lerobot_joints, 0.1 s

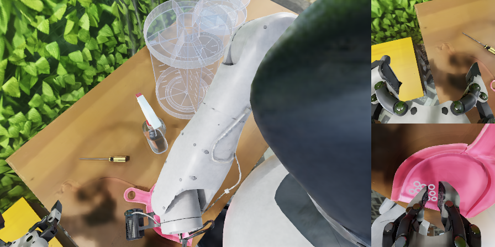R joints -140 107 152 -101 65 39 35, 222 128 18, 7 8 -99, 77 -64 0, 17. L joints 81 -54 -112 -124 37 -6 -76, 456 352 143, 77 -21 -60, -25 -97 1, 121. Camera 163 141 719, 28 -33 -90, -76 -65 0
{"right_j1.pos": -140.3, "right_j2.pos": 106.6, "right_j3.pos": 152.3, "right_j4.pos": -101.1, "right_j5.pos": 65.3, "right_j6.pos": 39.3, "right_j7.pos": 34.5, "right_grip.pos": 14, "left_j1.pos": 80.6, "left_j2.pos": -53.8, "left_j3.pos": -112.0, "left_j4.pos": -124.2, "left_j5.pos": 37.4, "left_j6.pos": -5.7, "left_j7.pos": -76.1, "left_grip.pos": 100}

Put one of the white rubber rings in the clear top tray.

{"right_j1.pos": -140.6, "right_j2.pos": 106.8, "right_j3.pos": 152.0, "right_j4.pos": -101.0, "right_j5.pos": 65.2, "right_j6.pos": 39.3, "right_j7.pos": 34.3, "right_grip.pos": 14, "left_j1.pos": 80.6, "left_j2.pos": -53.8, "left_j3.pos": -112.0, "left_j4.pos": -124.2, "left_j5.pos": 37.4, "left_j6.pos": -5.7, "left_j7.pos": -76.1, "left_grip.pos": 100}
